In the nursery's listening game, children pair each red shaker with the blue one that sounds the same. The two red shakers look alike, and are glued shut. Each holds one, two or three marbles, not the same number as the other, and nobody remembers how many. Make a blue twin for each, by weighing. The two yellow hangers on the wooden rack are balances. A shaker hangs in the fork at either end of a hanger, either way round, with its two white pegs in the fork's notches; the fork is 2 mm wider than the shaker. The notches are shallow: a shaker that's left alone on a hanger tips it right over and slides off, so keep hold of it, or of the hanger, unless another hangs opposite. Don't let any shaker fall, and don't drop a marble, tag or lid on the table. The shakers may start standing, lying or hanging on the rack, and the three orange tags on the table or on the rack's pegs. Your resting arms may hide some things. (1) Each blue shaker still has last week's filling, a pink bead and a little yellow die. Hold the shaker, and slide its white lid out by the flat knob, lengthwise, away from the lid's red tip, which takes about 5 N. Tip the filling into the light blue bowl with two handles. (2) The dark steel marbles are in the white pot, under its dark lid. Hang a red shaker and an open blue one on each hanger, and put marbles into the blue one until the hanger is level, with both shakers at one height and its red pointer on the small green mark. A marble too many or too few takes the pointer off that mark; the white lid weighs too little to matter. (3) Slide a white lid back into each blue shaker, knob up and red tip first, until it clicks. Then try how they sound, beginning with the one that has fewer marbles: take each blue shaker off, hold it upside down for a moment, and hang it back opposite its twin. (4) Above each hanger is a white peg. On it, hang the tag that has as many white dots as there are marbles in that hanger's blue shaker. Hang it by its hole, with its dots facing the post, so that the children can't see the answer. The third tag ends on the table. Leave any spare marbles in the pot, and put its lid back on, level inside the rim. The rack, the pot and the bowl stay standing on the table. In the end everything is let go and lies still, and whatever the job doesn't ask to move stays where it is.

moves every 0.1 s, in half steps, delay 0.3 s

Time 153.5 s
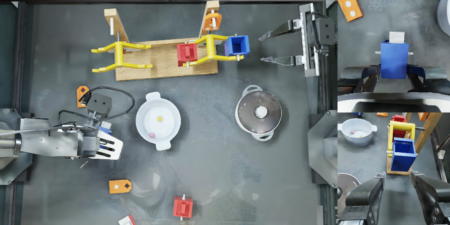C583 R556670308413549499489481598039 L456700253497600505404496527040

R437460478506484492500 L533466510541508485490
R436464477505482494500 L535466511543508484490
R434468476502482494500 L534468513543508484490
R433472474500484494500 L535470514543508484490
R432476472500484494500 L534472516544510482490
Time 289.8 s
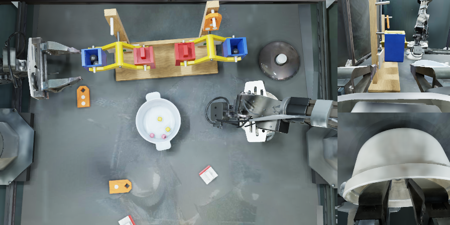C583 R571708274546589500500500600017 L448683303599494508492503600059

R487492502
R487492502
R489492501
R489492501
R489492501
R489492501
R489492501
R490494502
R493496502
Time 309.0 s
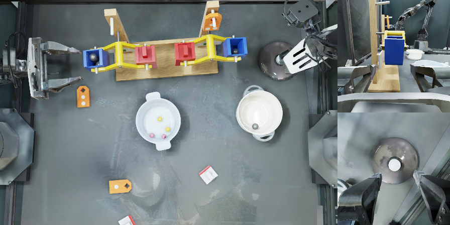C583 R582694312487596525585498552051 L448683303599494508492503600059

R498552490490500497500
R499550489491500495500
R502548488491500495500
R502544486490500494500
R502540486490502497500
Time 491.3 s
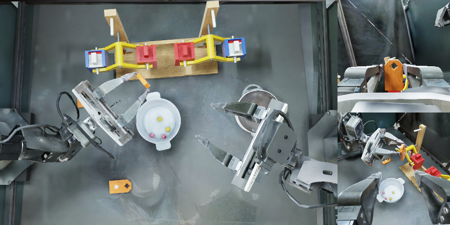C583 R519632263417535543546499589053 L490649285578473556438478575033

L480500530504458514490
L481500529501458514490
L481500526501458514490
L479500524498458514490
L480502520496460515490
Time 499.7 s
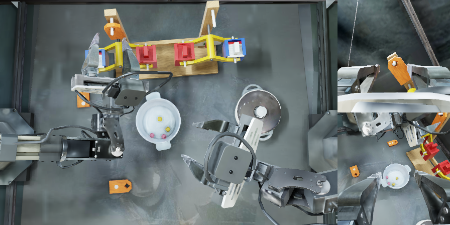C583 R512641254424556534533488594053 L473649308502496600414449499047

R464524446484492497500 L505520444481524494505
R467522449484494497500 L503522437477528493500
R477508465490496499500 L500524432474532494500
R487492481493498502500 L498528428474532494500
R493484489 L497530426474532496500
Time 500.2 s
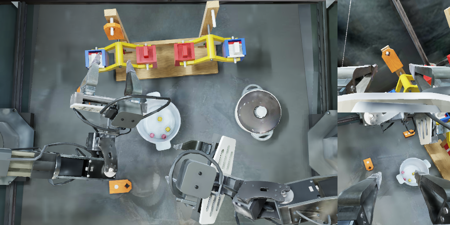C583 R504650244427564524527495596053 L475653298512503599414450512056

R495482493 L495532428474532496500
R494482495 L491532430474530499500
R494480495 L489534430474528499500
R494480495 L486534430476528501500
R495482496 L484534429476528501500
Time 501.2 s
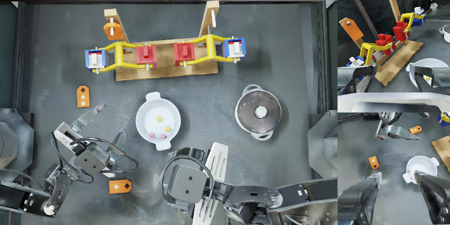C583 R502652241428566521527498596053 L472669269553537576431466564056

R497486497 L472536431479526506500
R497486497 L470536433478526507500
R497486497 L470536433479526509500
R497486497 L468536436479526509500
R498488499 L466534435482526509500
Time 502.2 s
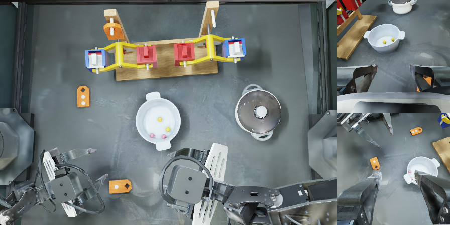C583 R501651240427566521526499596053 L462683243570561538462486592056

R500492500 L462534436488530514500
R503492500 L471538436491530516500
R503492500 L481538442494528516500
R500492500 L487532460497520513500
R500492500 L497528485497510510500
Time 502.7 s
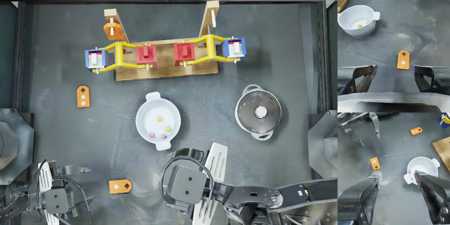C583 R501651240427566520526499596053 L454691228569571514484497599056

R503492500 L507526504495502509500
R503492500 L508522509499498507500
R500492500 L511518509
R500492500 L512516502504502501500
R503492500 L516514500
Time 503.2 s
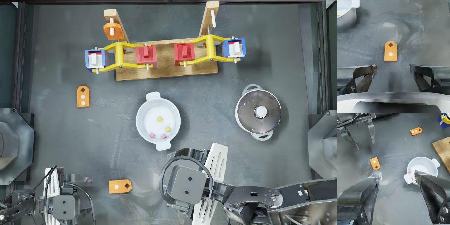C583 R501651240427566520526499596053 L453696223565576503493502600056

R503492500 L510510498
R500492500 L510506498
R500492500 L511508496501500498500
R503492500 L514510496
R503492500 L517508496
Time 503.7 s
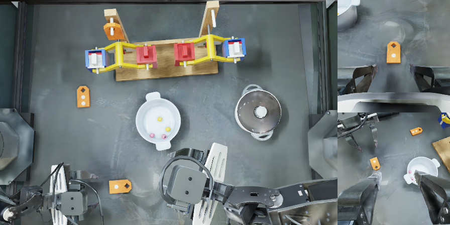C583 R501651240427566520526499596053 L456699224564577504493500600056

R500492500 L511504496
R500492500 L507502495
R503492500 L504500493
R503492500 L504500495
R500492500 L504500495
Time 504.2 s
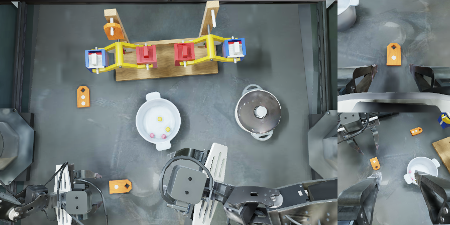C583 R501651240427566520526499596053 L457701225565576505493500600056

R500492500 L502500494
R503492500 L501500496
R503492500 L502500494
R503492500 L502500494
R503492500 L502500494
R503492500 L502500494
R500494500 L502500494
L502500494
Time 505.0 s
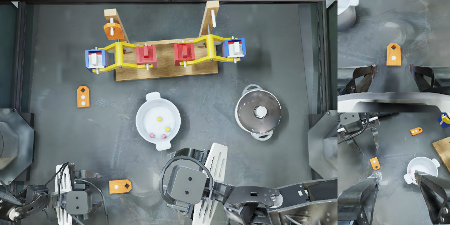C583 R501651240427566520526499596053 L458701225565576505493500600056

L502500494
L502500494
L502498494
hold
L501500496
L501500496
L511510496
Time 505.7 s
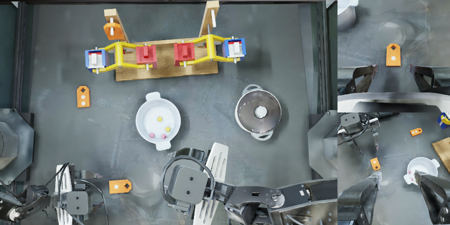C583 R501650240427565520526499596053 L458701224565576505493500600056

L521522497
L527528499
L524526499
L520522498
L517518499
L514514499
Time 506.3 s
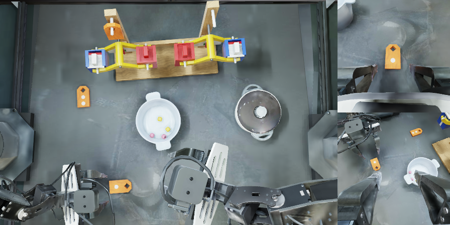C583 R501650240427565520526499596053 L461705224564576505492501600056

L514512499
L514510499
L513512500
L513512500
L510506501
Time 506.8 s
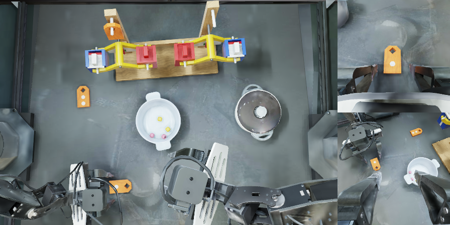C583 R501650240427565520526499596053 L464708224564576504493500600056

L506502500
hold
hold
hold
hold
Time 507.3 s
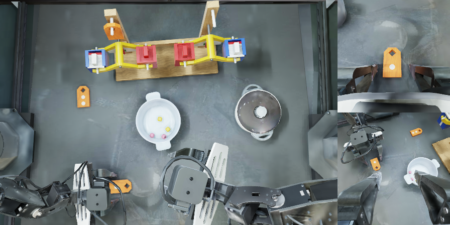C583 R501650240427565520526499596053 L466710224565576504493500600056

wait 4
L500502500501500498460
L499502502501498498460
L497502500500500500460
L497502503502500501468
L496502502502500501468
L496502502502500501468
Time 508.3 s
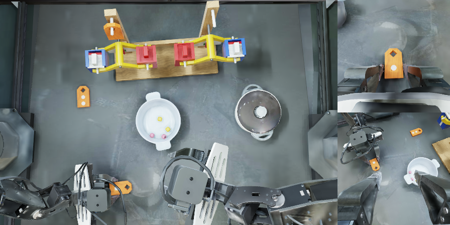C583 R501650240427565520526499596053 L466710224565575505492500600033

L497502503
L497502503
hold
hold
hold
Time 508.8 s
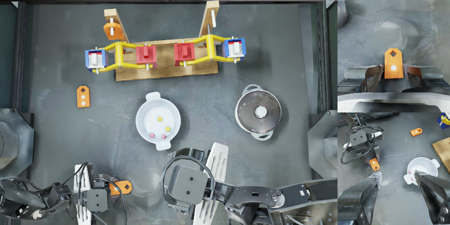C583 R501650240427565520526499596053 L466710224565576505492500600033

hold
R505504494502500504500 L499496502
R512504489505500510500 L497490500
R528504474508494515500 L497478500
R539504463510490519500 L501468498
R549496455510486522500 L504458495494498498490
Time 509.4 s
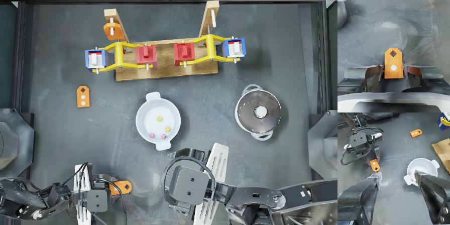C583 R501650240426564521527499596053 L466710224565576506492499600033

R556494453513482522500 L508452494494498495490
R559492455515480523500 L505458491492506494490
R560494457513480524500 L501466490491512492490
R562496461511480527500 L516460493496514483490
R561498465511480530500 L531454497501512474490
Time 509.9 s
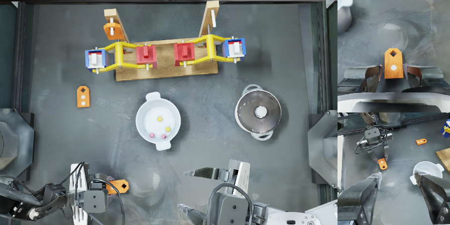C583 R511647231415549517519498598053 L465705225564577506494498600033

R549502473507482529500 L548444496503506469490
R537506481502486528500 L555440497504502467490
R521514491500490521500 L560434494503500466490
R510520495501494514500 L566430487500500466490
R493520499504498508500 L566430487500500466490
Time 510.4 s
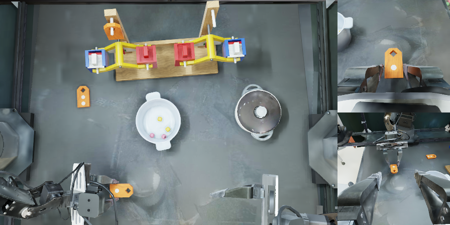C583 R522644222405529506506498600053 L468699224572569501501498600033

R482518500 L564432489499498467490
R483520501507502498500 L563428491499498467490
R488516508504504498500 L560428491496500468490
R492514506 L559426489496500468490
R492512509 L557422491496500468490
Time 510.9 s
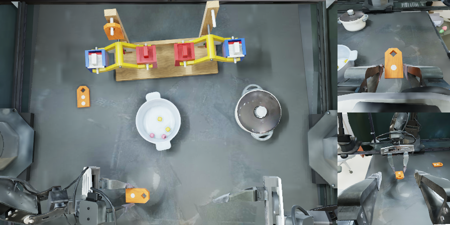C583 R524645220401517500500500600053 L481686223587550502500496600033

R494512508 L556420490496500468490
R494512508 L553418493496502468490
R495512509 L552418494496502468490
R495512509 L549418497496502468490
R494512508 L535438496497500476490
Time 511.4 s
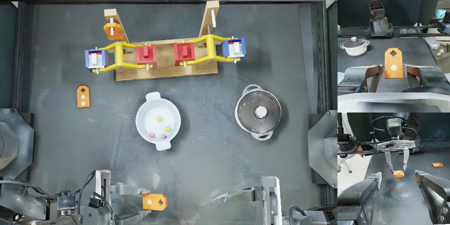C583 R523645220401517500500499600053 L491674221595532502499497600033

R495512509 L529442496497500479490
R495512509 L527444496497502479490
R495512509 L528442498497502479490
R495512509 L523450501496502483490
R495512509 L520454498497500485490
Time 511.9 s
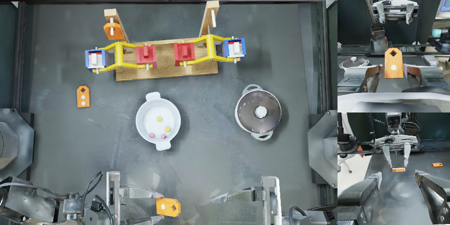C583 R523645220401517500500499600053 L500662220599514501500498600033

R495510506 L515458497496500486490
R496508505 L514460499496500486490
R499504502 L513464500496502489490
L513464500496502489490
L513464500496500489490
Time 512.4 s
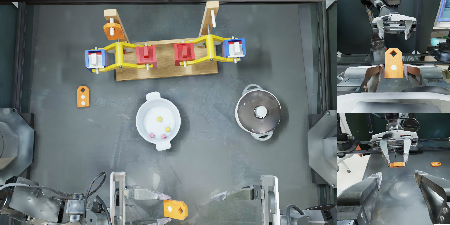C583 R523646220402517502501499600053 L503656220600506500500498600033

L511464499496500489490
L508470499496500492490
L506474500496500492490
L506476500495500493490
L506478500497500495490
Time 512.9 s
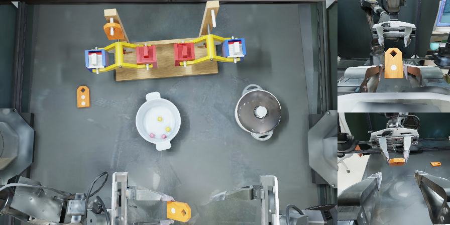C583 R523646220402517502502499600053 L505653220600502499501498600033

L506476500497500495490
L506478500497500495490
L506478500497500495490
L504478501497500495490
L504478501497500495490
L504478501497500495490
L504478501497500495490
L504478498497500495490
L503482500
L501486498
L500486500
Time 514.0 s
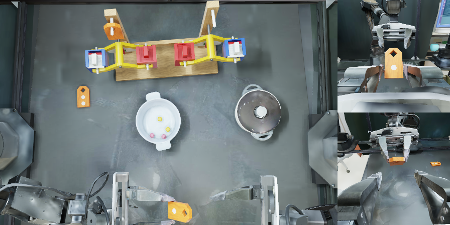C583 R523646220402517502502499600053 L505652220600501499501498600033

L500486500
L500486500
L500486500
L500486500
L500488500
L500490500
L500490500
L500496500
L500496500
hold
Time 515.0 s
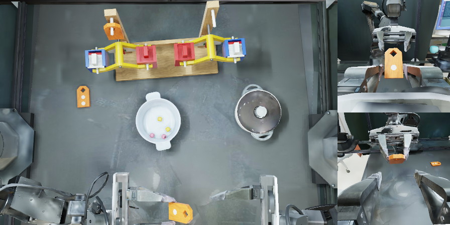C583 R523646220402518502502499600053 L506650220600500499501499600033

hold
R483504501
R467506501
R459504502499498502500
R460502500
R469500500
R476500498
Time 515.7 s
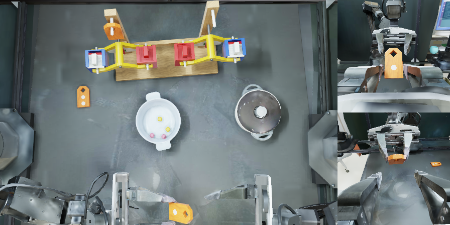C583 R519647221402518502502498600053 L506650220600499499501499600033

R480496499
R482498500
R483496501
R487496500
R488496498
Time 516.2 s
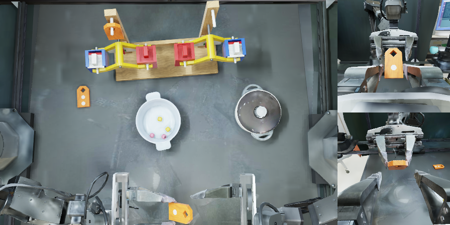C583 R513649221402518501501498600053 L506650220600499499501499600033

R486496498
R487496500
R492494501
R496492499
R498494499
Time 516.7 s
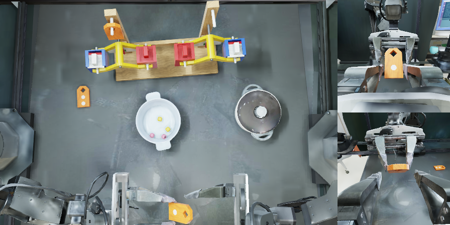C583 R510649221402518501501498600053 L506650220600499499501499600033

R500494500
R500494500
R500494500
R500494500
R500494500
R500494500
R500494500
R500494500
R499494502
R499494502
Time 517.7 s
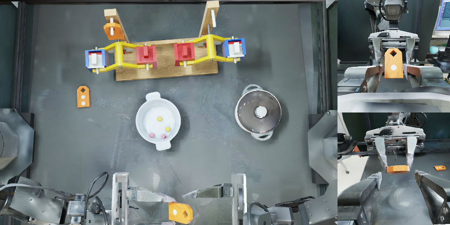C583 R510649221402518501501499600053 L506650220600499499501499600033

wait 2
R501498498499498502460
R500498500499498502460
R502502501500500500460
R502504501501500498467
R502504501501500498467
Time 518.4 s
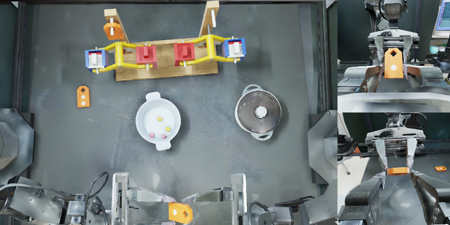C583 R510648221401517500500500600037 L506650220600499499501500600033

R502504501501500498467
R502504501
hold
R502504501
R502504501
hold
hold
R502504501
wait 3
L500502500500500500522
L500502500500500500522
L500500500500500500518
hold
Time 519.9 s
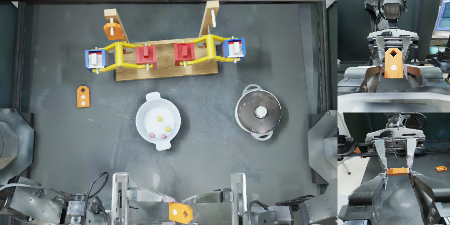C583 R510648221401517500500500600033 L506650220600499499501500600034

L498502496
L500500494
L500500494
L498502496
L498502496
L490500497
L480500496
L461498496
L448498493
L440500491
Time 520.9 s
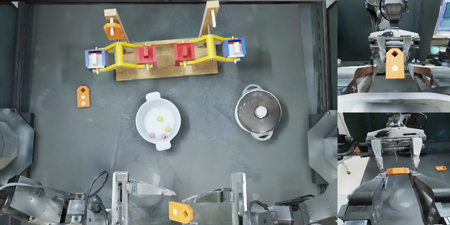C583 R510648221402517500500500600033 L505650221600499500500500600053

L436502493
R501498498500504497490 L455504494
R502498501500506494490 L477504493
R502492501496512492490 L488508495
R503484500496516492490 L491506495
